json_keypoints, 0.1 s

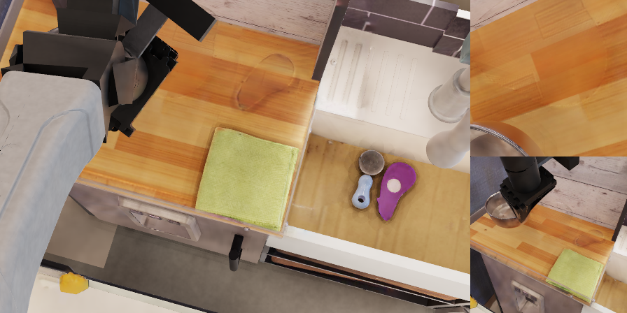R 339 70 88, 36 6 -93, -35 -92 -20, 5. Camera 152 -120 769, 24 6 -97, 26 -97 0
{"arm": {"points": [295.9, 63.1, 199.3, 343.8, 81.6, 90.1, 335.1, 59.0, 85.3]}}

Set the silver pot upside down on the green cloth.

{"arm": {"points": [290.6, 61.5, 201.5, 341.0, 74.7, 92.9, 335.1, 55.9, 89.7]}}
